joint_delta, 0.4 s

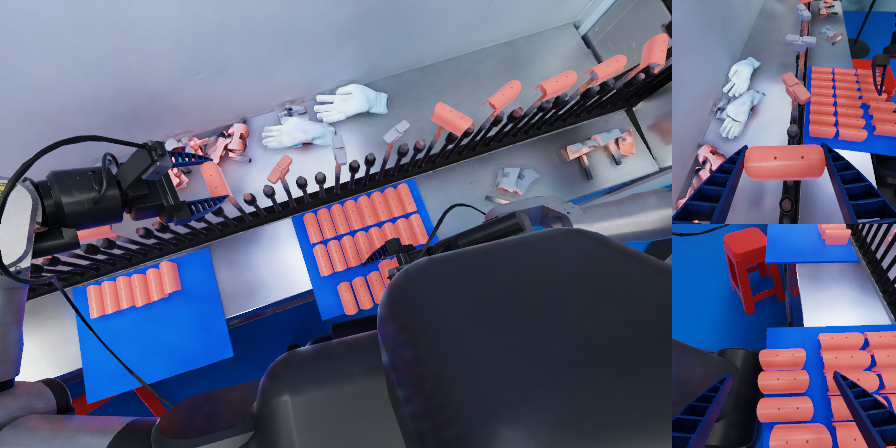R joints -44 -77 82 -140 -64 21 -117, 141 -27 112, -6 76 -64, 100 8 0, 101. L joints -23 78 -10 -93 -52 -71 -18, 391 230 270, 18 -80 -57, -97 -23 1, 74. Camera 124 66 843, 23 -6 -97, -23 -97 0

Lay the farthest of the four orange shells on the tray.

R500500500500500500500501 L732605729273569589409493
